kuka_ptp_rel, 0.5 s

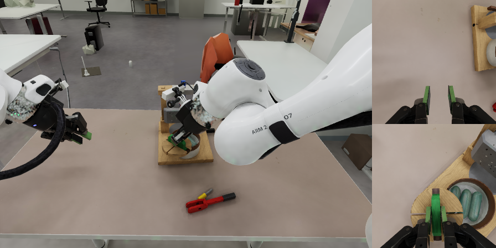R joints 110 -10 -67 -142 -15 171 4, 414 12 122, 31 43 -85, 80 -61 -2, 14. L joints -19 -39 13 -165 -27 149 9, 400 302 137, 33 -42 -84, 3 -89 46, 33. Camera -78 -1 563, 79 -2 -61, -1 -100 3

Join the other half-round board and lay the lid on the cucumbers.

R: PTP_REL {A1 18.50, A2 1.46, A3 -22.95, A4 5.28, A5 11.74, A6 -1.31, A7 -12.87}
R: GRIP(0.2)
L: PTP_REL {A1 -7.14, A2 -1.20, A3 5.75, A4 -0.60, A5 -4.12, A6 6.16, A7 15.40}
L: GRIP(33.7)
